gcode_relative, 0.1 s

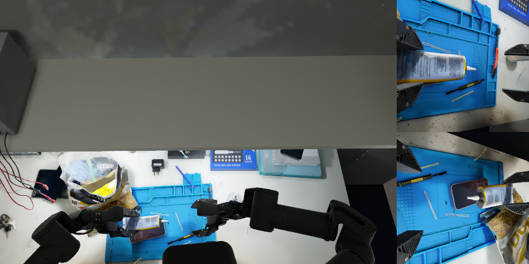R 292 21 101, -1 67 -75, 100 2 0, 88. L 272 232 114, 8 -62 -78, -99 -12 0, 52. Camera 60 -8 1296, 45 0 -89, -1 -100 -1

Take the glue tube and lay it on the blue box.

T1 G91 G1 X0.7 Y-0.2 Z0.3 A0.0 B0.0 C0.0 S87.8
T2 G91 G1 X2.6 Y-13.9 Z-1.5 A0.2 B0.0 C-0.9 S35.1
